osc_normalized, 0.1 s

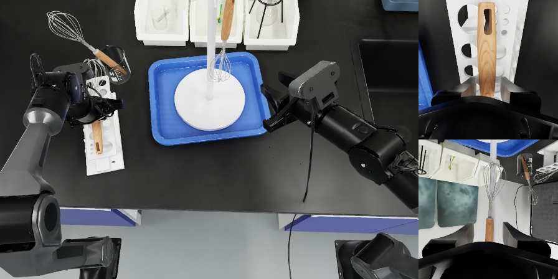R 297 -70 301, 75 58 -32, -61 79 -2, 39. L 319 344 111, 31 5 -95, -23 97 -2, 33. Camera -39 55 807, 40 0 -92, 1 -100 1

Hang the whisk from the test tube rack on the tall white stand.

[0.000, 0.000, 0.000, 0.000, 0.000, 0.000, 0.06, -0.001, 0.000, -0.002, 0.000, 0.000, 0.000, 0.26]
